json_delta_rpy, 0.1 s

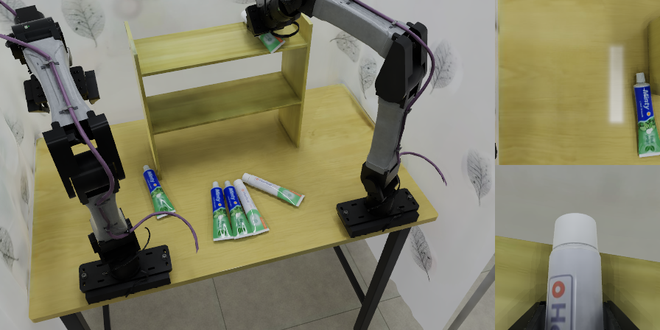R 398 -110 363, 76 16 -63, 21 -98 0, 29. L 273 354 312, 43 -1 -90, 1 -100 2, 90. Camera -598 202 939, 67 -19 -72, -28 -96 0

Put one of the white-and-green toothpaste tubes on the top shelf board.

{"right": {"position": {"x": 0.3, "y": 0.4, "z": 0.3}, "rotation": {"roll": 0.0, "pitch": 0.1, "yaw": 0.2}, "grip": 0.29}}
